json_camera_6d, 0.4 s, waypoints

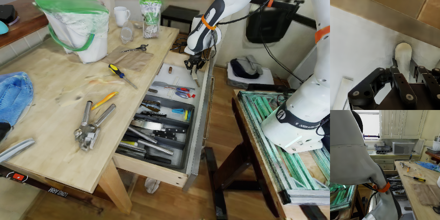R 190 -253 1070, 1 66 75, 100 -7 5, 29. Camera 448, 6 -65 -75
{"arm": {"position": [0.190, -0.253, 1.070], "rotation": [-0.085, -0.751, 0.655, 0.996, -0.073, 0.046], "gripper": 0.029}}

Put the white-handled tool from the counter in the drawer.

{"arm": {"position": [0.190, -0.254, 1.071], "rotation": [-0.084, -0.752, 0.654, 0.996, -0.072, 0.046], "gripper": 0.005}}
